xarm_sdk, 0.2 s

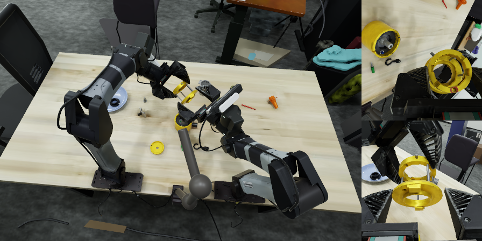R 306 -14 220, 67 74 -2, 73 -67 13, 92. L 338 26 230, 10 -77 -63, 32 -58 75, 72. Camera -170 -8 846, 50 3 -87, 9 -100 2
right.set_servo_cartesian([305.6, -13.6, 220.3, 99.1, -82.4, 128.7])
right.set_gripper_position(841)
left.set_servo_cartesian([337.9, 26.2, 230.3, 130.2, 10.9, 16.2])
left.set_gripper_position(656)

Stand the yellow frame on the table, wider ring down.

right.set_servo_cartesian([304.7, -13.9, 216.2, 104.3, -82.4, 123.5])
right.set_gripper_position(850)
left.set_servo_cartesian([338.8, 26.3, 232.5, 130.0, 10.7, 16.2])
left.set_gripper_position(279)
